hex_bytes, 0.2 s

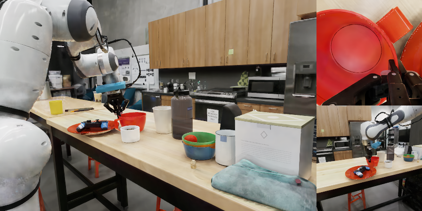R -203 212 1027, 14 99 -1, -99 14 1, 5. Camera 282, -1 15 99, 100 4 0

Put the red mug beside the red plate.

8037FF807800800800F6D
